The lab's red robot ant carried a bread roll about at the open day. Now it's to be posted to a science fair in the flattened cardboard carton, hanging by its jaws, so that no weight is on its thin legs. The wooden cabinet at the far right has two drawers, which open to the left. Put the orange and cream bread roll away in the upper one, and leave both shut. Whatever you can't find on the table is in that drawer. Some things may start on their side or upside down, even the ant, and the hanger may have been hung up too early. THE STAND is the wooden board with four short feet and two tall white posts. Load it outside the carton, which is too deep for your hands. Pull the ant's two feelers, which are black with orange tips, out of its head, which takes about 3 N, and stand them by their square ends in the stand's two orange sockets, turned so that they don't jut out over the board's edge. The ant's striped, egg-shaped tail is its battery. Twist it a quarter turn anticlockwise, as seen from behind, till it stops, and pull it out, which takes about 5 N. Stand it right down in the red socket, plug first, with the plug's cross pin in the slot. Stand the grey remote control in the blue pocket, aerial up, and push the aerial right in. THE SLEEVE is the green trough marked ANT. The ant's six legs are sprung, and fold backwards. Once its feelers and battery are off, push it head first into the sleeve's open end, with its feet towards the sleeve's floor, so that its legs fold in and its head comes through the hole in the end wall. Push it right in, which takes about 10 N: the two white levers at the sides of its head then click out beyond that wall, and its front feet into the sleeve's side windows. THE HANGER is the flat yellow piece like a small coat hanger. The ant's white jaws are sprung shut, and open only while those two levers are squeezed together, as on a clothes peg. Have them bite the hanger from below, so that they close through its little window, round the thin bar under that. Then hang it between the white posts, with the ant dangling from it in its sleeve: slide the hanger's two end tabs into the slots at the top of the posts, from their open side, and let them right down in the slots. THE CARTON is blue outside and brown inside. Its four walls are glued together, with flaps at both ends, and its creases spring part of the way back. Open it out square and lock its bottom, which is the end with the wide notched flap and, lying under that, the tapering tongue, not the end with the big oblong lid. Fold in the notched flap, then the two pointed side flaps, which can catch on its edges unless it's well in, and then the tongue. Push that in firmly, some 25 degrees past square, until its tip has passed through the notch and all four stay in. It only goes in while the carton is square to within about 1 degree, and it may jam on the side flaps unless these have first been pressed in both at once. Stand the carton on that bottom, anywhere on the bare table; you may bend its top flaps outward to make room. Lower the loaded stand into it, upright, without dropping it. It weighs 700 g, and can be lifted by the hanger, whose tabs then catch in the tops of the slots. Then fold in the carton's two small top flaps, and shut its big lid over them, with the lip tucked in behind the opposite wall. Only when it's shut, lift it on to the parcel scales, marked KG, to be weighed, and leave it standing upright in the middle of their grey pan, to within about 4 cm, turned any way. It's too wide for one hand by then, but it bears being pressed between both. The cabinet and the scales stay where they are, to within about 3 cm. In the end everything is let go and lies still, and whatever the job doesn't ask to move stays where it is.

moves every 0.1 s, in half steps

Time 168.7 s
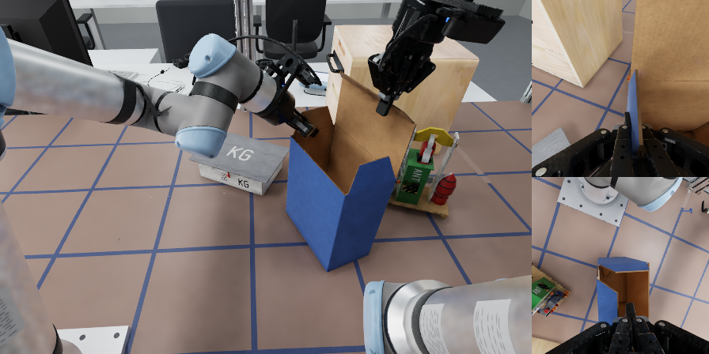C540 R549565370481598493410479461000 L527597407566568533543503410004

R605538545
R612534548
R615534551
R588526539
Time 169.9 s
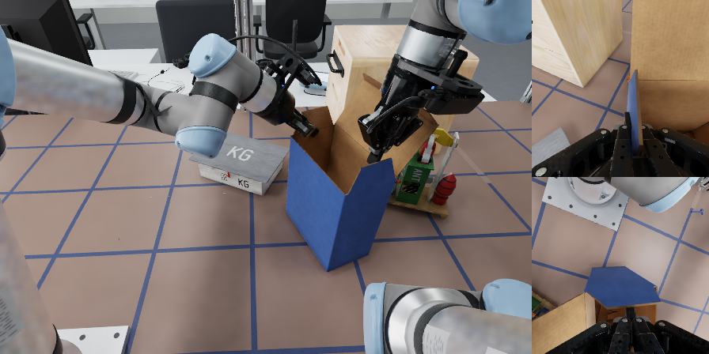C540 R546585359481598493410480460000 L527597408566568533543503410004

R511508447
R507504470
R506502485
R503502492
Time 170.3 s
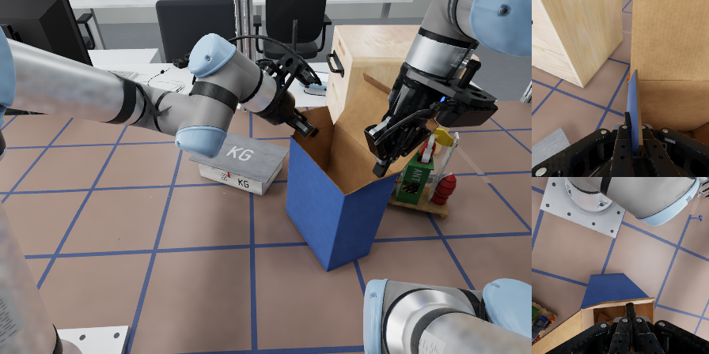C540 R547585354480598493410479460000 L527597408566568533543503410004

R501502496
hold
hold
hold
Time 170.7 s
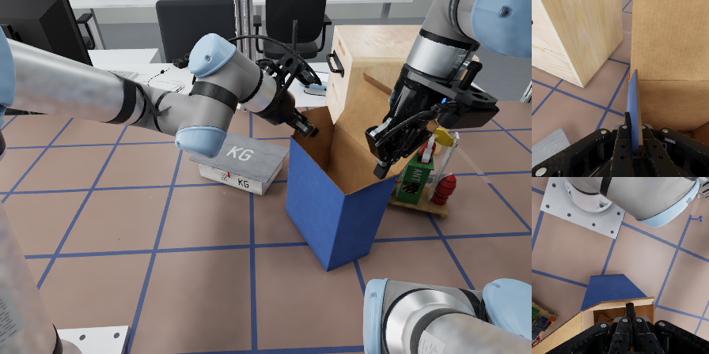C540 R547586354481598493410480461000 L527597408566568533543503410004

hold
R511446510 L500500500498500499516
R520394520 L500500500500500500516
R548350533 L500500500500500500516
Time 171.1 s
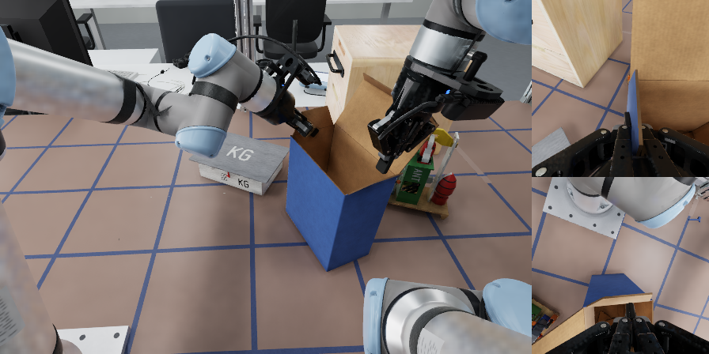C540 R549581354481598493410480461000 L527597408566568533543503410007

R573326540 L500500500500500500516
R601338555 L471470485500500500510
R622358569 L441438470
R643400591 L412412455
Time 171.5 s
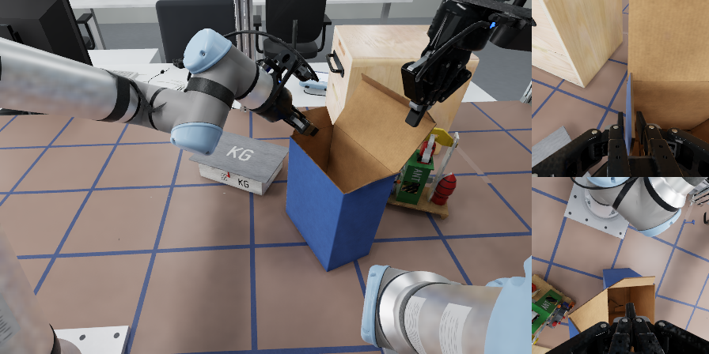C540 R559562361481598493410480461000 L524593406566568533543503410020

R658438610 L392394445
R656486626503484497528 L384386440
R651522635506470496528 L379380436
R634564644510444489528 L407410451
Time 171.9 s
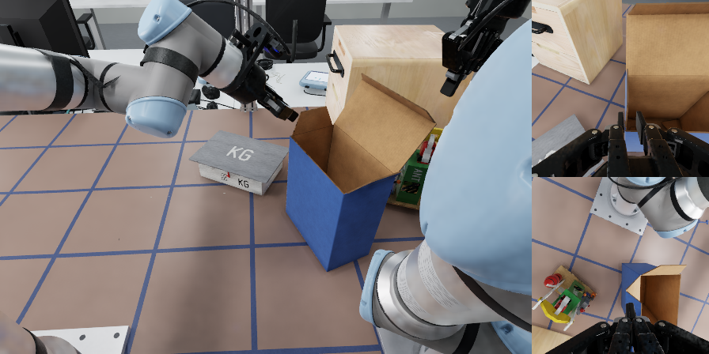C540 R577558375482598493413481456006 L511580400566568533543503410020

R620594647514424486528 L437440464
R608618651515410482516 L465468479
R600632650516402480500 L483486489
R595640652516396480500 L491496495
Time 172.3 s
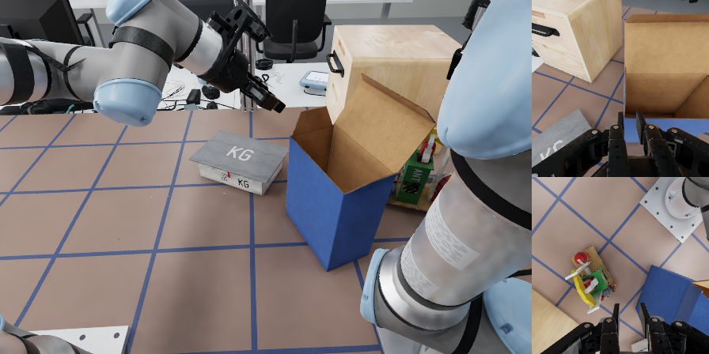C540 R590568391490599494428488431028 L505574397566568533543503410020

R592642654517394478500 L497500497
R570610616513418483500
R547576579509444488500
R526544544505468493500
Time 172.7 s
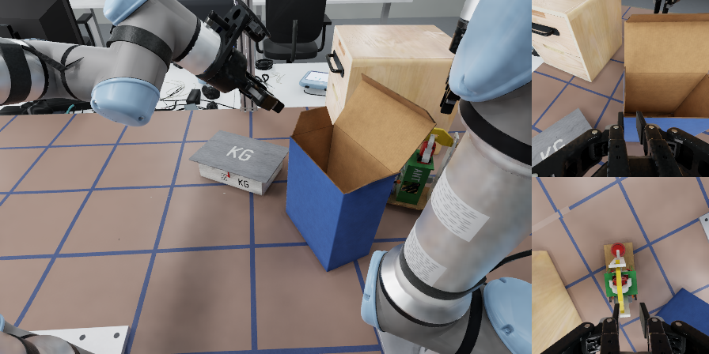C540 R600584408500600498462498408028 L505574396566568533543503410020

R513522522503484497500
R505510510501492498500
R502506505
hold
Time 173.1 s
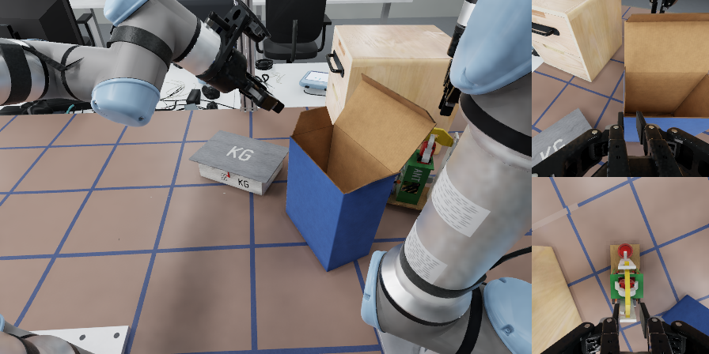C540 R602586410501600499467500406028 L505574396566568533543503410020

hold
hold
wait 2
R498534499501504503500
R498572499
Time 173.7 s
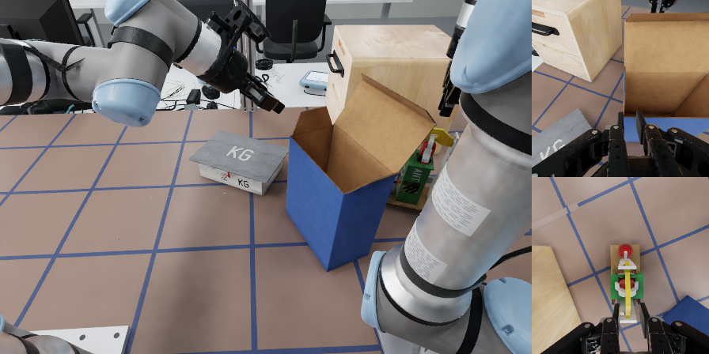C540 R601588410501600499467499406028 L505574396566568533543503410020

R498588499
R500592500
R500568500
R500544500
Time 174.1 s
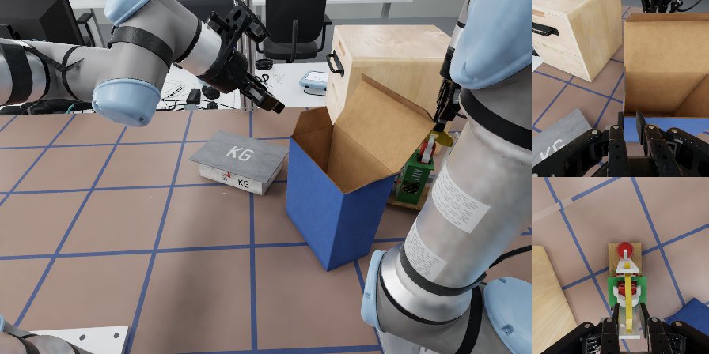C540 R601597410500600499466500406028 L505574396566568533543503410020

R500524500
R500512500
R500504500502502501472
R502500501500502500472
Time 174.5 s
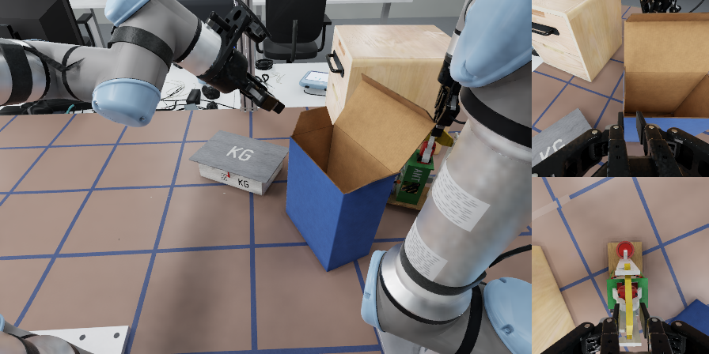C540 R601600410500600500465500406028 L505574396566568533543503410020

R502496501500502500472
R500496500
R500496500500500500484
R500496500500500500491
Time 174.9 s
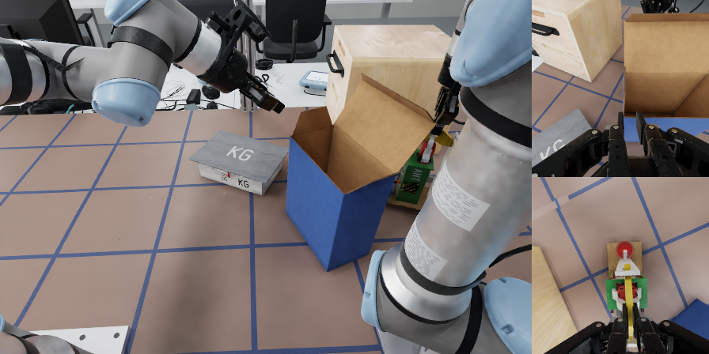C540 R601600410500600500465500406008 L505574396566568533543503410020

R499496502500500500492
R499496502500500500492
hold
hold
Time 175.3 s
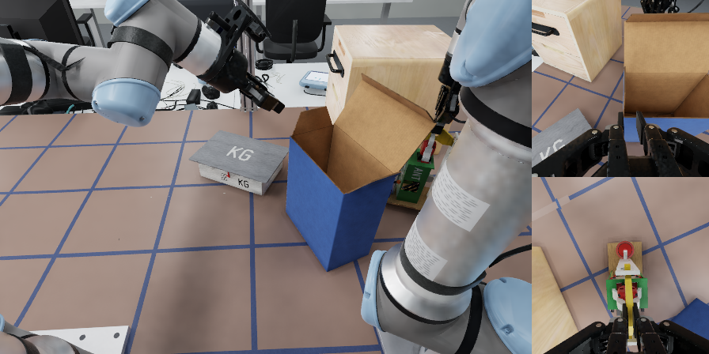C540 R601600410500600500464500407008 L505574396566568533543503410020

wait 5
R502488501500498500492
R502474501
R502460501501496498492
R502450501
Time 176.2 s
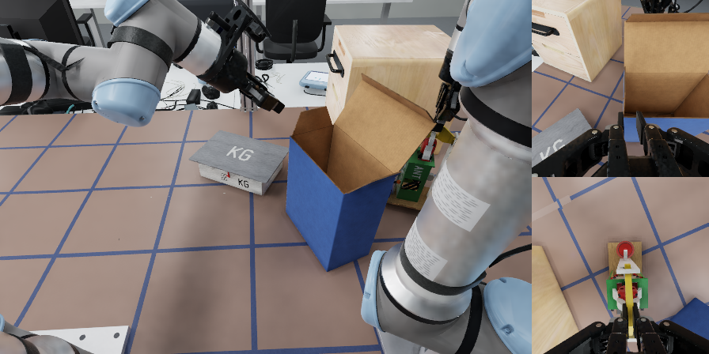C540 R601598410500600499465499406008 L505574396566568533543503410020

R502416501
R502384501
R500350496503504499492
R497326490503512499492
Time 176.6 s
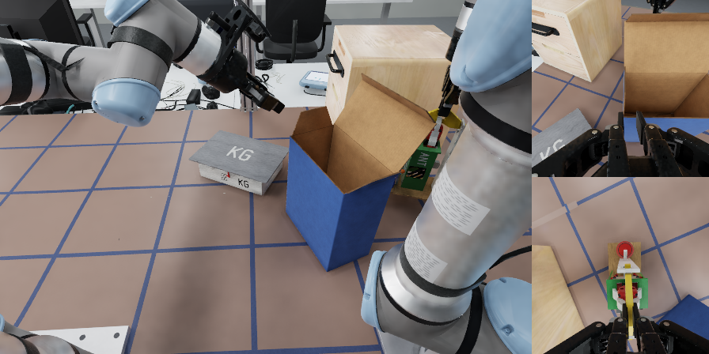C540 R601588410500600500466500406008 L505574396566568533543503410020

R492320482501522498492
R488320474500532500492
R483320466500542500492
R479320460500552500492
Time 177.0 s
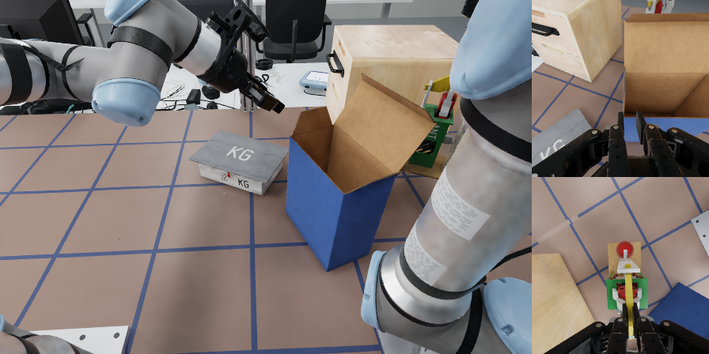C540 R600565408500600500455500411008 L505574396566568533543503410020

R476320455500558500492
R475320452500562500492
R474320450503562499492
R474320450503564499492
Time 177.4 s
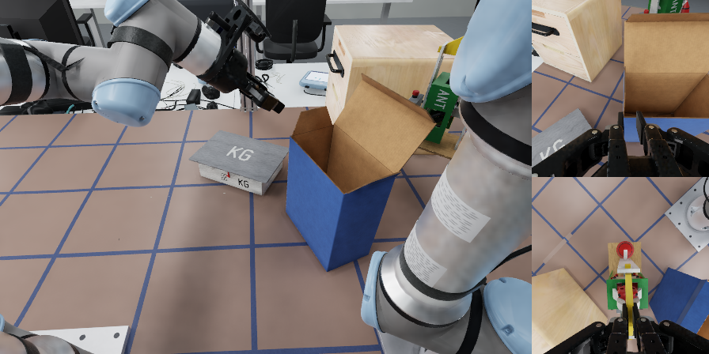C540 R598543403500600500434500425008 L505574396566568533543503410020

R474320450500564500492
R474322450500564500492
R469324450500560500492
R463328450500558500492
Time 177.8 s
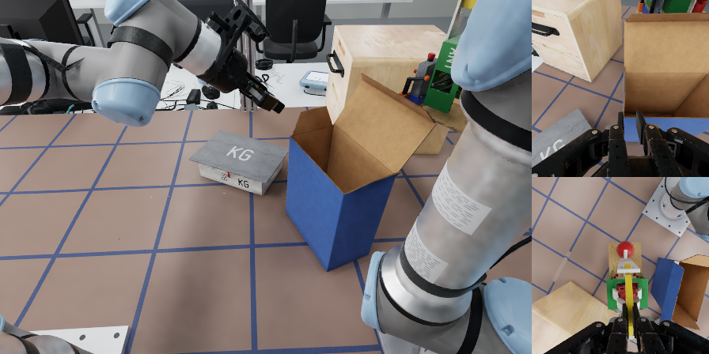C540 R594521397500600500417500445008 L505574396566568533543503410020

R450340452500544500492
R437352451500532500492
R415380454500520500492
R397404455500510500492
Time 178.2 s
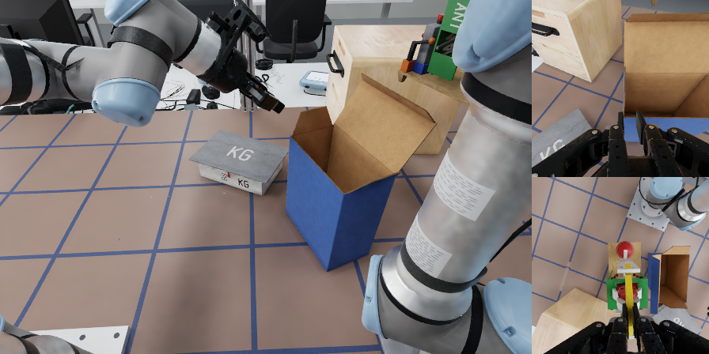C540 R587503392500600500409500458008 L505574396566568533543503410020

R377436457
R364462458
R355480459
R349490459
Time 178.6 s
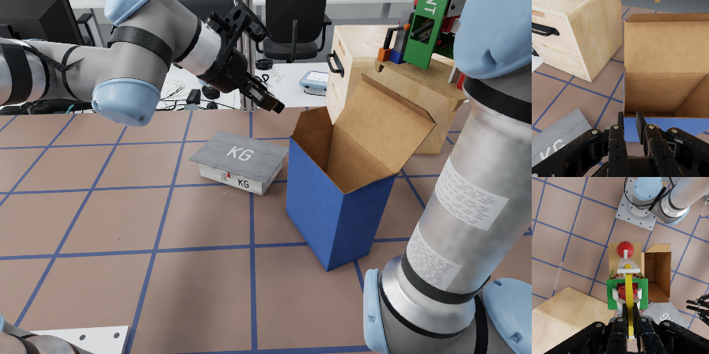C540 R571498387500600500409500460008 L505574396566568533543503410020

R347498463
R346502462
R355518472
R362530481
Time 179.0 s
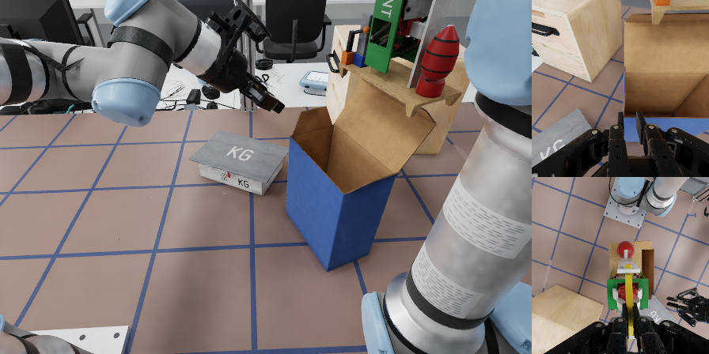C540 R553498383500600500409500460008 L505574396566568533543503410020

R383552489
R400568493
R428584493
R450598492
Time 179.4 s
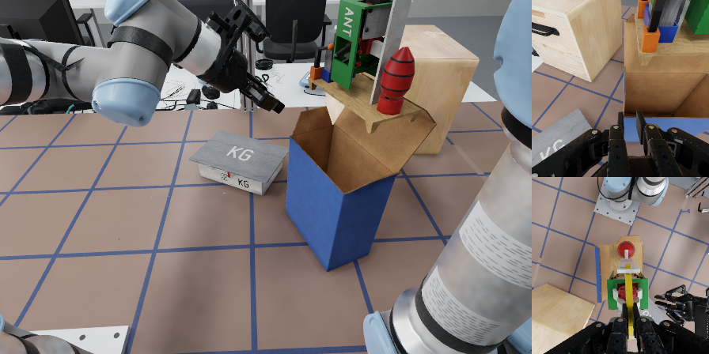C540 R540506382500600499409500460008 L505574396566568533543503410020

R470578493
R485556494
R493532495
R498516495
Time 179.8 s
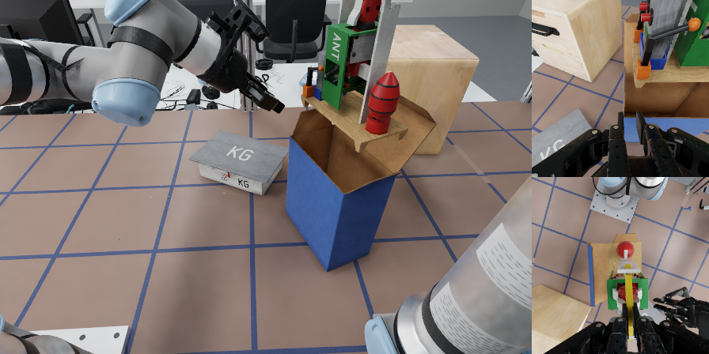C540 R537513382500600499409500460008 L505574396566568533543503410020

R500506496
hold
hold
hold
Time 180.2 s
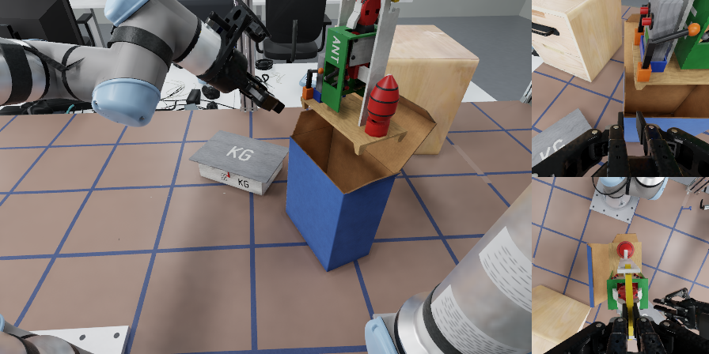C540 R537514381500600500409500460008 L505574396566568533543503410020

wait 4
R497510501500502500492
R493520502
R492540504
R494556504
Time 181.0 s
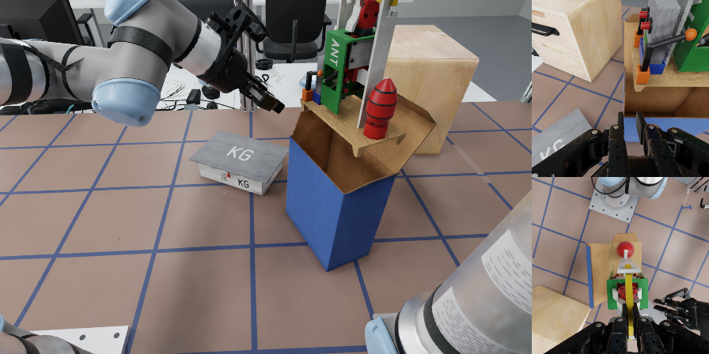C540 R537516381500600500408500460008 L505574396566568533543503410020

R496566505
R496570505
R498570506
R498570506
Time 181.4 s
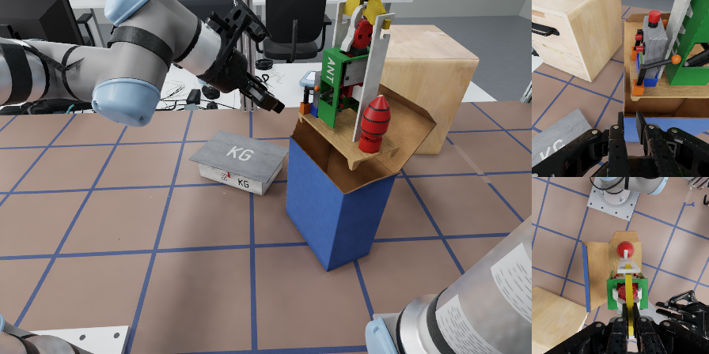C540 R536524382500600500408500460008 L505574396566568533543503410020

R498568506
R498568506
R499568504
R499568504
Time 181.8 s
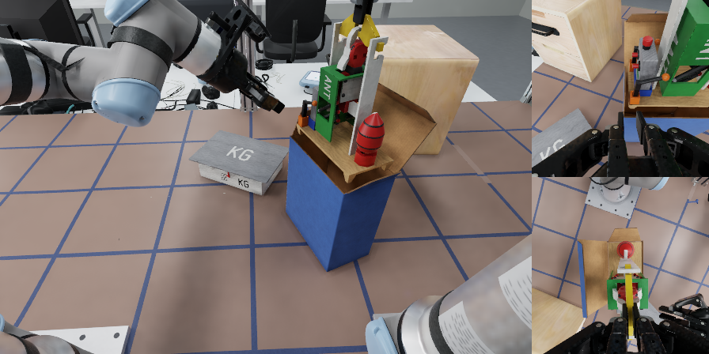C540 R536532383500600500408500460008 L505574396566568533543503410020

R499578502
R499590502
R500600500
R500608500
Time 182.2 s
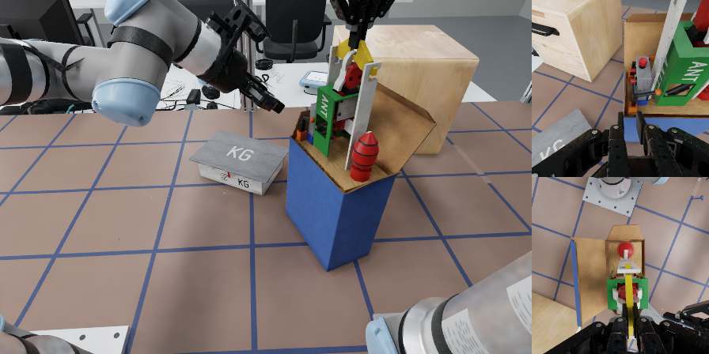C540 R536540383500600500408500460008 L505574396566568533543503410020

R500612500
R500616500
R500616500
R500618500
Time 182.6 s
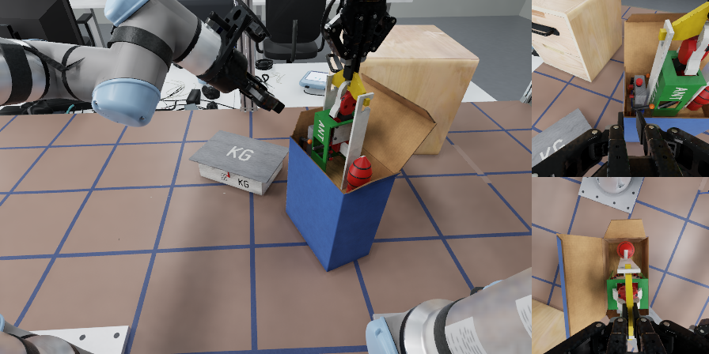C540 R536555383500600500408500460008 L505574396566568533543503410020

R501618498
R501618498
R501618498
R501618498
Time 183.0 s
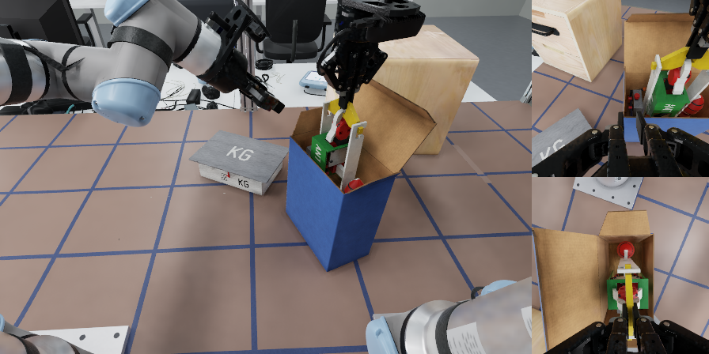C540 R536569383500600500408500460008 L505574396566568533543503410020

R500616500
R500616500
R502606501
R503596499
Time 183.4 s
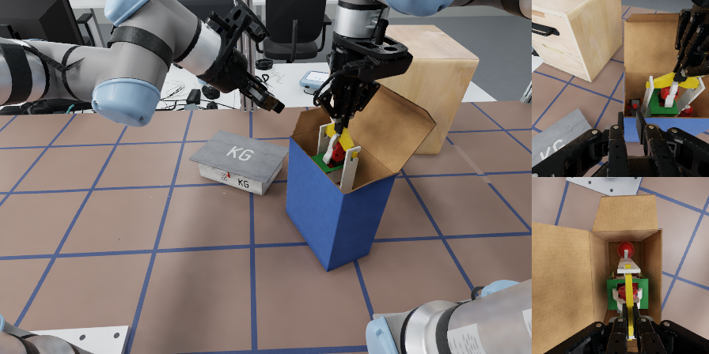C540 R536581383500600500408500460008 L505574396566568533543503410020

R503580499
R501566498
R501556498
R500550500
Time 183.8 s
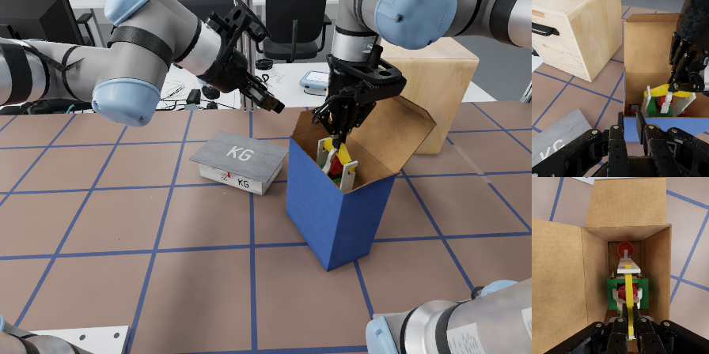C540 R536591383500600500408500460008 L505574396566568533543503410020

R500548500
R500546500
R500536500
R500526500
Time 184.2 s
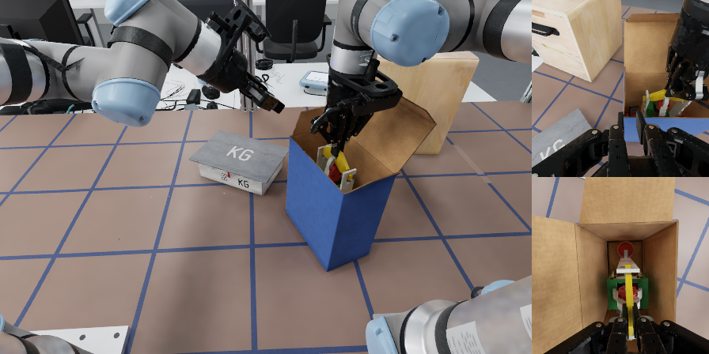C540 R536596383500600500408500460008 L505574396566568533543503410020

R500516500
R501510498
R501506498
hold
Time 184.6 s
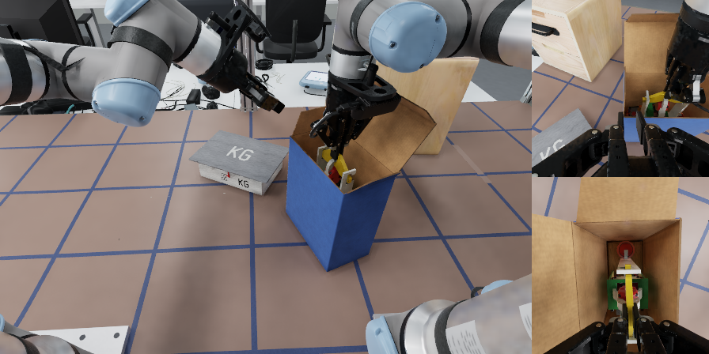C540 R536597383500600500408500460008 L505574396566568533543503410020

hold
hold
hold
hold
R500498500500502500519
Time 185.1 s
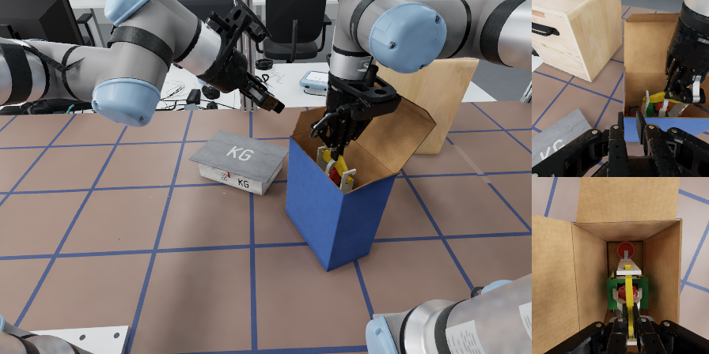C540 R536598383500600500408500460008 L505574396566568533543503410020

R499498502500502500520
R499498502500502500520
R499498502502500501519
R500446500500500500513
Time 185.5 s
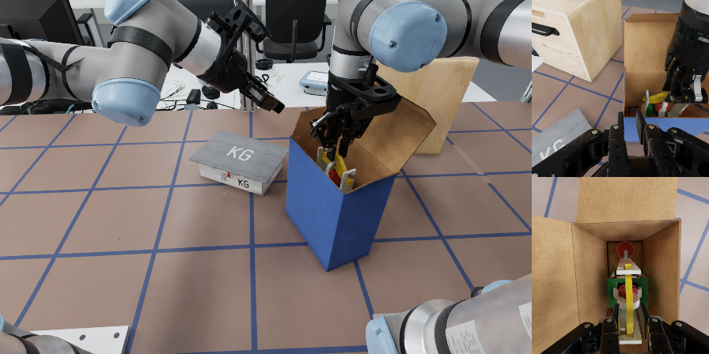C540 R536597383500600500408500461028 L505574396566568533543503410020

R500394500
R510364480499500504472 L525502535495502507480
R517350459498500506472 L551506570491504512480
R539380412495500513472 L573506602490504515480
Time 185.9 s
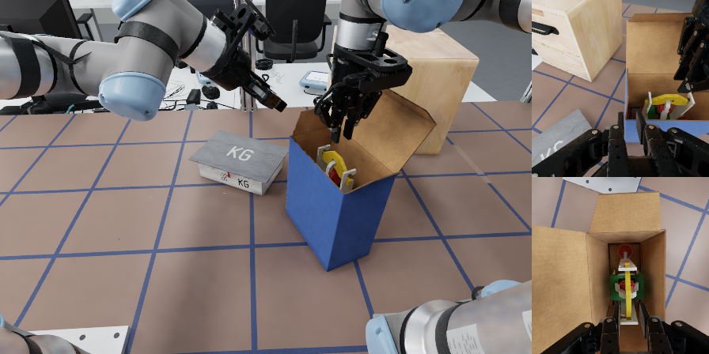C540 R537583381499600499408499461022 L507574400565570531542502409015

R557414370493500519490 L589508623487506519490
R569444336491500524484 L587534598489504517489
R577464315490500526500 L581558569491504514500
R574492316488498526500 L561554537494502511500
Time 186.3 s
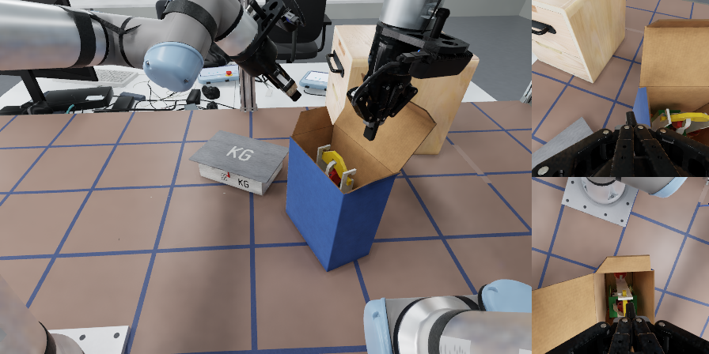C540 R545574364491599496408490461000 L517578412560575527540500408000

R570512323490498526500 L541542517496502505500
R547570372493498519500 L523524508
R527622421495500513500 L511510504
R511614459497500508500 L506504502
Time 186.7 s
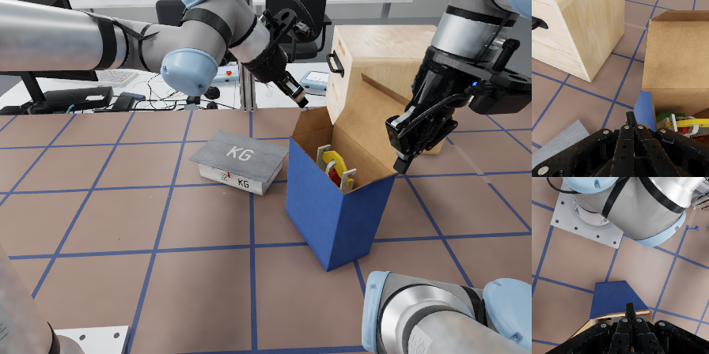C540 R552580347482598492410481462000 L521582413559577525540500408000

R503590482 L504500501
R501554492
R500530496
R499514497
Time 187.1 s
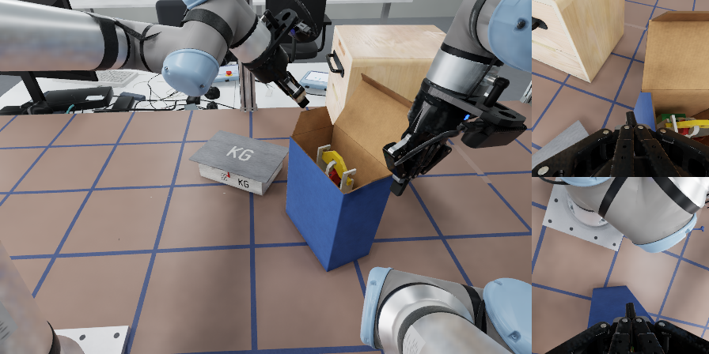C540 R553588345481598492410480462000 L521582414559577525539500408000

R499508497
R500504500
hold
hold
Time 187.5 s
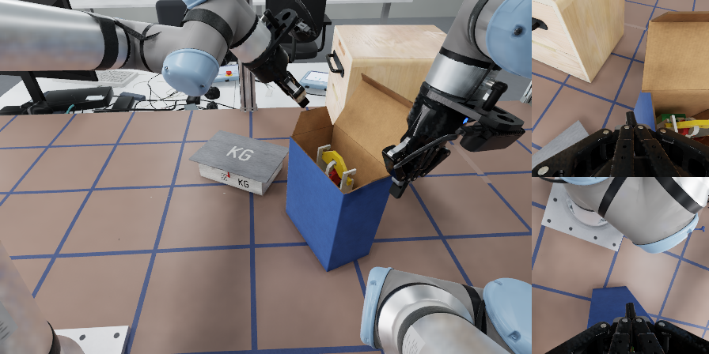C540 R553589345481598492410479462000 L521582414559577525539500408000

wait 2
R493490514 L500504494
R486480527 L502508488
R480470544 L509504476
R475464555 L513502466
R472470564 L519502454
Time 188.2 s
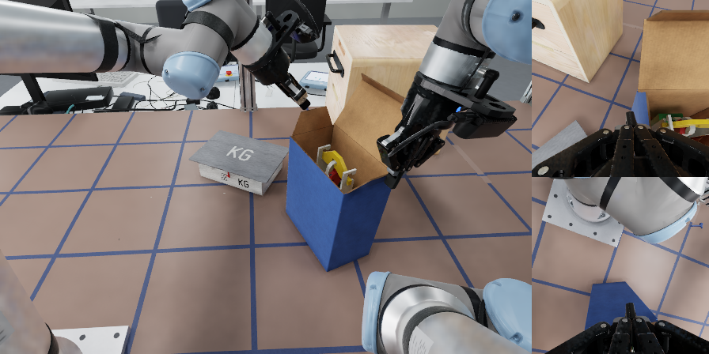C540 R551586350481598492410479462000 L522582411559577525539500408000

R470476570 L522504446
R468492574 L523512443
R468506574 L524520441
R471524566 L523532444
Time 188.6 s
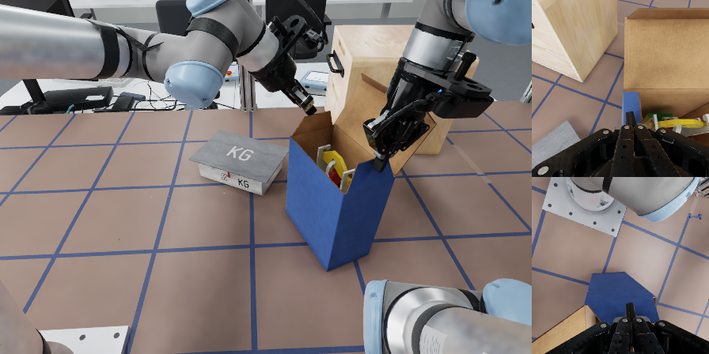C540 R547585358481598492410479462000 L525583405559577525539500408000

R473538560 L521540450
R478550547 L517550459
R482560538 L514556467
R489548524 L508546477
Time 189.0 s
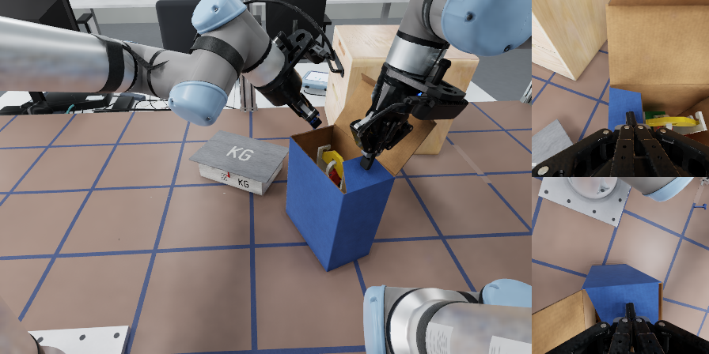C540 R545589364481598492410479462000 L527587400559576526539500408000

R493534514 L506536485
R505470510 L470498472501500496500
R513408511 L435464457503500491500
R523356513 L408442438509500482500
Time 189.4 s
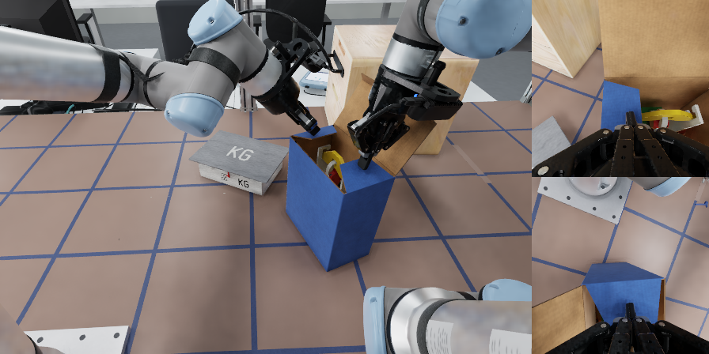C540 R544590366481598492410479462000 L526590397560576526539500408000

R529320515 L391432426512498473500
R538312518500500500540 L400456412521498455500
R545312523499500502540 L413480400527500438500
R572360548499500502540 L429504393533500423500
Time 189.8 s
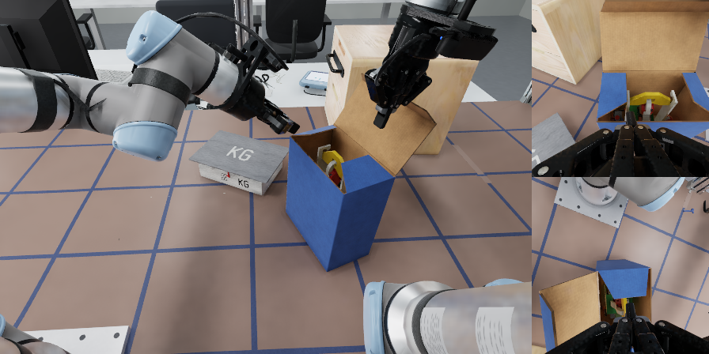C540 R549567369481598492410479462006 L513583387572562532540500408000

R596406570499500504540 L443516396534500419500
R583448563499500504540 L455516409529500434500
R602484581499500504540 L477516425527500438500
R578496561499500502540 L491514439524500447500
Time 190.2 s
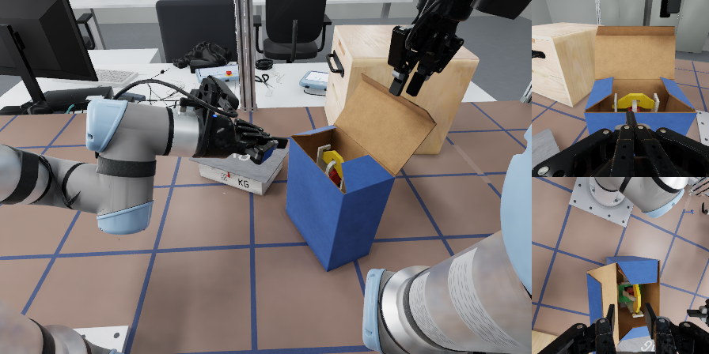C540 R559558377479597491410477462044 L508584377586534538540500409000

R595510578499500504540 L507512453525500445500
R572510559499500502540 L513514460523502451500
R593518577499500504526 L511512470516502463500
R611522592499500504512 L506510479512502474500
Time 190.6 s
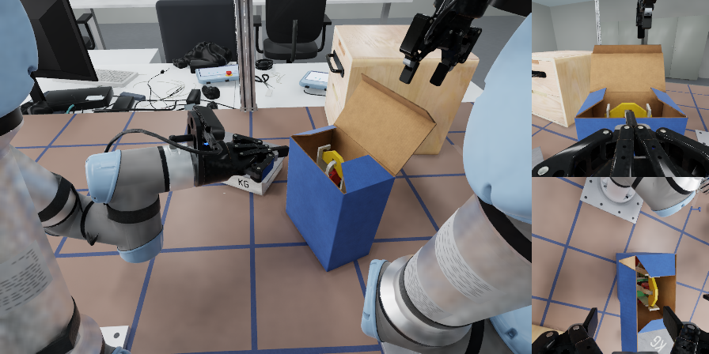C540 R569560385478597491411476462083 L509585373591513540540500408000

R621538605497500503508 L504508484506502485500
R625552612 L502506490503500492500
R589592595 L501504496
R551630576
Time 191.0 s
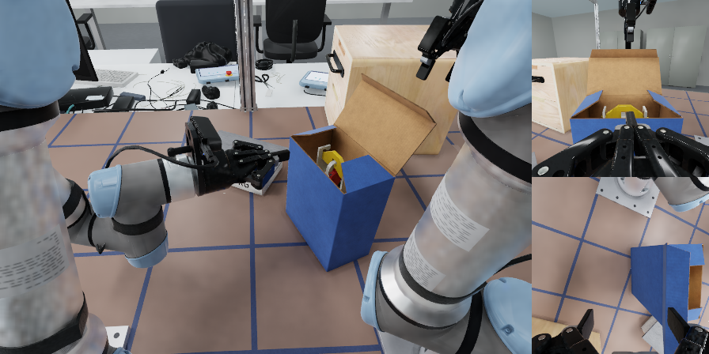C540 R583566398477597490411475462088 L509586372591507540540500408000

R491618537
R443596504
R405560475498500506500
R381532458497500509500
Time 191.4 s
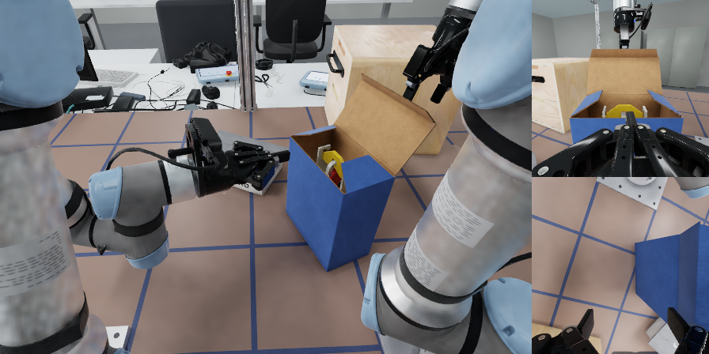C540 R580578400476597489411474462088 L509586372591507540540500408000

R370514448494500515500
R363504443492500521500
R364514441488500527500
R364526441486500533500
